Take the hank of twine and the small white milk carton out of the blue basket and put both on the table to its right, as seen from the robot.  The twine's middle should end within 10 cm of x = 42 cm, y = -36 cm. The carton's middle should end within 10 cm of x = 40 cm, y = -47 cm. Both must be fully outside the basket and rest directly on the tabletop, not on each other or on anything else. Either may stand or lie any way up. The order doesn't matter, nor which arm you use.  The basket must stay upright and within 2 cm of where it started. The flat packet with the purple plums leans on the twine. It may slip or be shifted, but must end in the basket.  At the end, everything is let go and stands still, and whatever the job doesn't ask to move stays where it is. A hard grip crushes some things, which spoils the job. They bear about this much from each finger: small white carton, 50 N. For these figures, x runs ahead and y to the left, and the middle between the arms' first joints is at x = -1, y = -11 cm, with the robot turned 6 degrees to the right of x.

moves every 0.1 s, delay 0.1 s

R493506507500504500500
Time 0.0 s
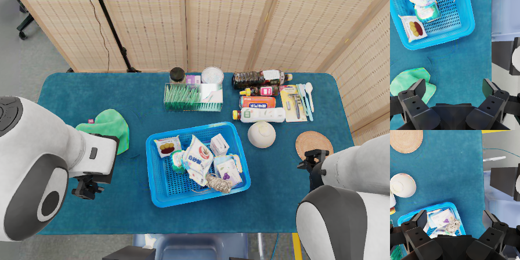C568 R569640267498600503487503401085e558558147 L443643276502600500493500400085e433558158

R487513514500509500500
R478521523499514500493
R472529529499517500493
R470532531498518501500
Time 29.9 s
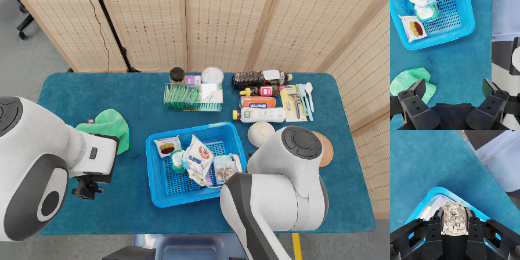C568 R545671272493599492428489431029e555550173 L443643277502600500493500400085e433558158

R538500511502520497490
R539502514502522496490
R531503513502517496490
R533510514501519496490
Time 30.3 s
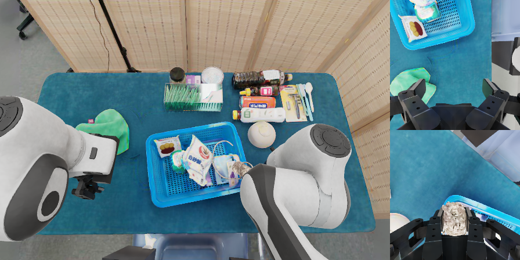C568 R556671275493600495416491447029e555550175 L443643277502600500493500400085e433558158

R535516515501521495490
R536525517501525495490
R537533517501526495490
R533541515501526496490
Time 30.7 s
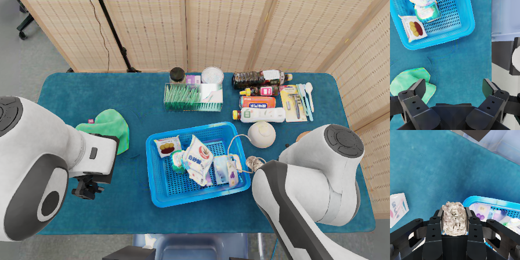C568 R565675279495600497406495467029e556550181 L443643277502600500493500400085e433558158

R529546514501526496490
R520537510501520496490
R515539508501517497490
R513541508501515497490
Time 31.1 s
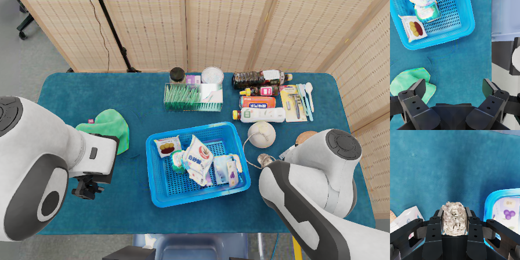C568 R573687281498600499401497489029e559550192 L443643277502600500493500400085e433558158

R509533506501511497490
R506536503501507498490
R502538501501504499490
R501538497
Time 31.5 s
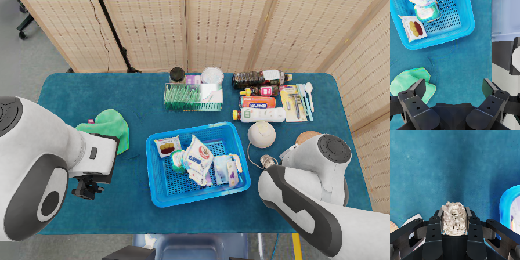C568 R575698282499600499400499498029e564552202 L443643277502600500493500400085e433558158

R500537492
R500527493
R500526493
R500525495
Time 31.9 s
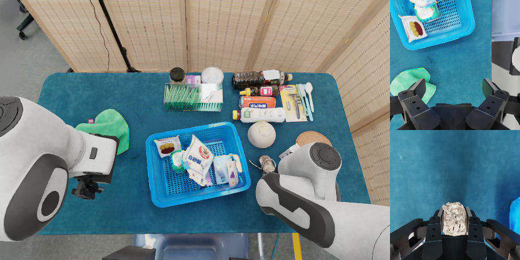C568 R575703280500600500400500498029e566553208 L443643277502600500493500400085e433558158

R500525495
R500523496
R500521497
R500519498
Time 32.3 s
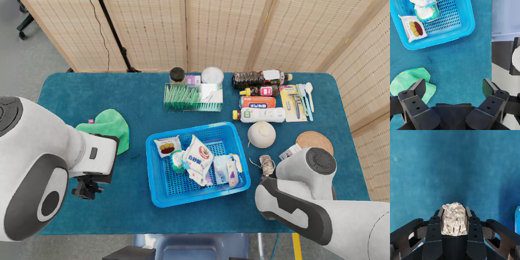C568 R575708279500600500400500498029e568555212 L443643277502600500493500400085e433558158

R500518499
R499517499
R499517500
R499514500
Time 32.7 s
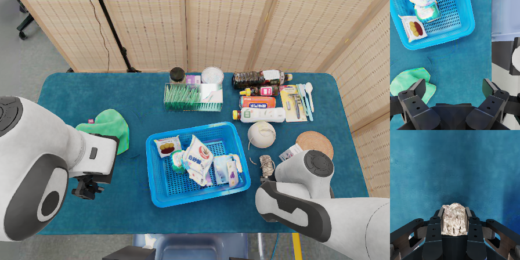C568 R575711278500600500400500499029e570556215 L443643277502600500493500400085e433558158

R499511501
R498508502
R498506502
R498506502
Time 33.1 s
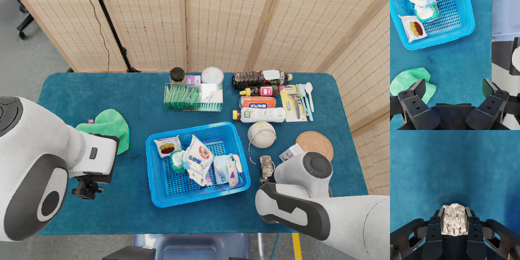C568 R575713278500600500400500499029e570557216 L443643277502600500493500400085e433558158

R498506502
R499505502
R499505502
R499505502
R499505502
R499505502
R499505502
R499504502
R499503502
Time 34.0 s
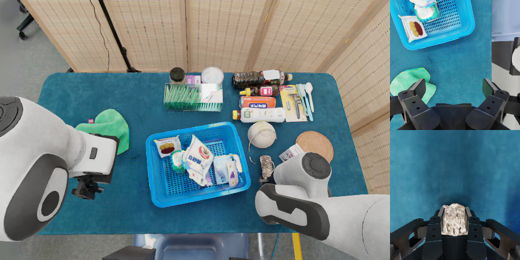C568 R575714278500600500400500499029e570557217 L443643277502600500493500400085e433558158

R499501502
R499501502
R499500502
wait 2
R500500501500499500532
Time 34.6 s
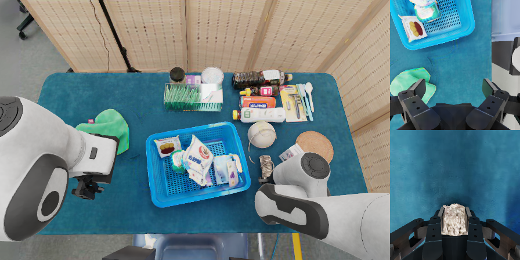C568 R575714278500600500400500499029e571558218 L443643277502600500493500400085e433558158

R500500501500499500532
R500500501500499500531
R501499502500500500523
R501498502500500499514
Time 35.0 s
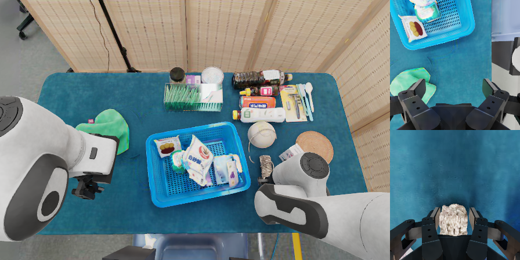C568 R575715278500600500400500499055e571558218 L443643277502600500493500400085e433558158

R501498502500500499506
R501498501
R501498500
R501498500
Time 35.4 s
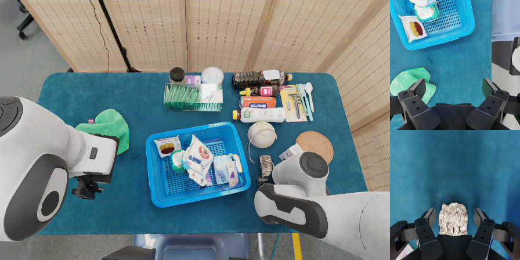C568 R575715279500600500400500498060e571558218 L443643277502600500493500400085e433558158

R501498500
R501498500
R501498500
R501498500
R501486499
R501474499
R500453498
R500436497
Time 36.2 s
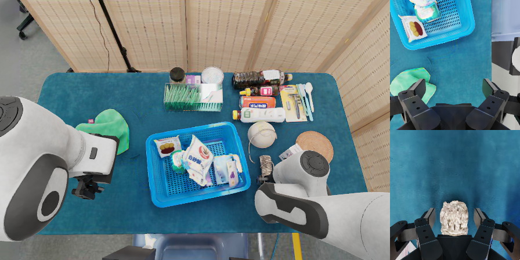C568 R575711280500600500400500500060e569556213 L443643277502600500493500400085e433558158

R501423495
R502417491
R505417484
R506419479
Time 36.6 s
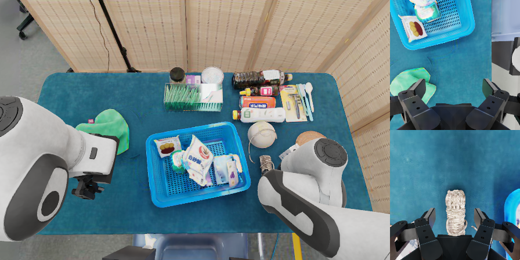C568 R576691281501600499400501500060e561551196 L443643277502600500493500400085e433558158

R508423474
R511426471
R511434470
R510440471501498503500
